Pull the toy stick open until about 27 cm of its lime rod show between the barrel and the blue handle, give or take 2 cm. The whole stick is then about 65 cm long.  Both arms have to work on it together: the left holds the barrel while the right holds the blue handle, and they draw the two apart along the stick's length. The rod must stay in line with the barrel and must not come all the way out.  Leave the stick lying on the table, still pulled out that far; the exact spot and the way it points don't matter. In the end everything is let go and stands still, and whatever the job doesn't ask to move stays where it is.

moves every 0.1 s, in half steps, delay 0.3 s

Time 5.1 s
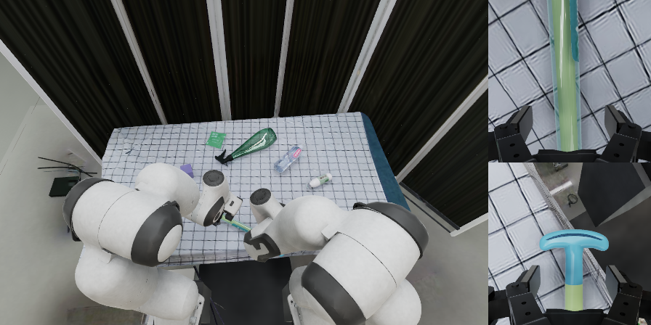C557 R528760324523596485454497411062e544605274 L471761352500600500450500413067e442607293

R506516494 L493516511500494500500
R508518493 L493518511500494502500
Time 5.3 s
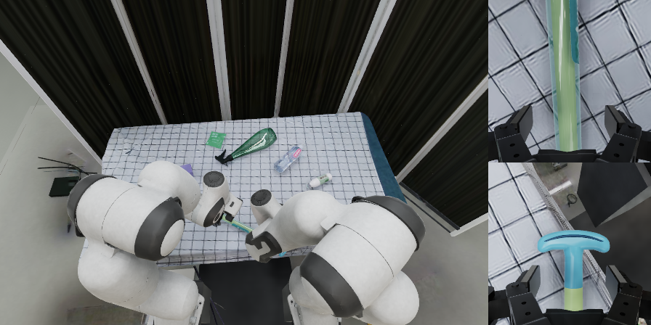C557 R528762323523596485454497411062e544605277 L471763352501600500450500413067e442608295

R506514494 L493514511500492502500
R506510494 L495510510500492500500
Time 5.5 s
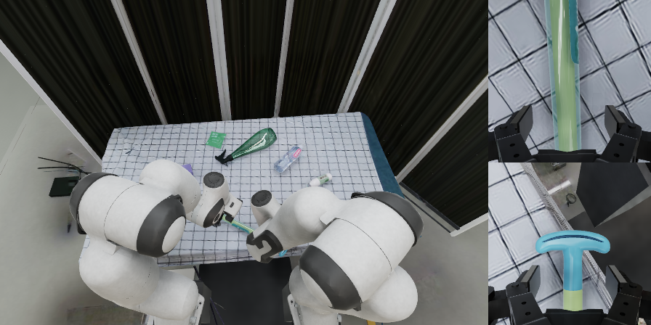C557 R529763323523596484454497411062e544605279 L471764352501600500450500413067e442608296

R504506494 L497504510500494500500
R504502498 L499502508500494500500
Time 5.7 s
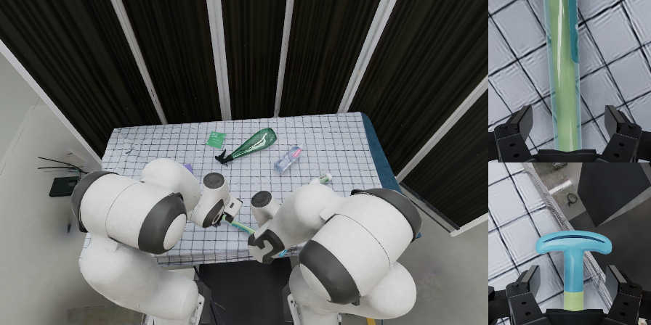C557 R529764323523596485454497411062e544605281 L471765352500600500450500413067e442608298

R504502498 L497500508500494500500
R506500498 L497500508500494500500
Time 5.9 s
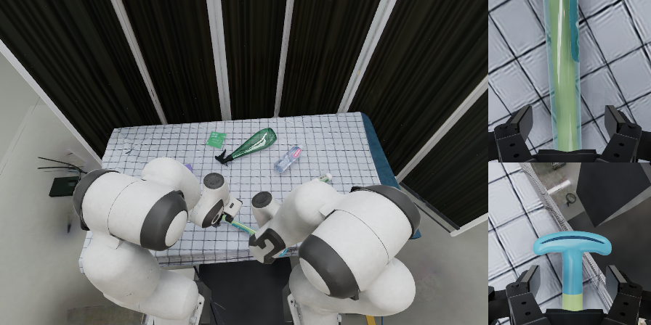C557 R529765323523596484454496411062e544605283 L471766353500600500451500413067e443609299

R506500498 L497500508500494500500
R506500498 L497500508500494500500
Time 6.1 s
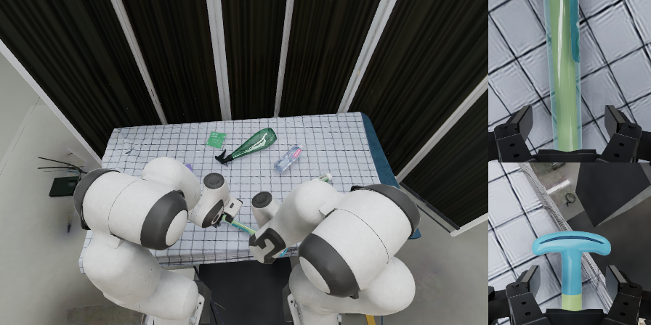C557 R529765323523596484454496411062e545605283 L471766353500600500451500413067e443609299

R506500498 L497500508500494500500
R506500498 L496500506
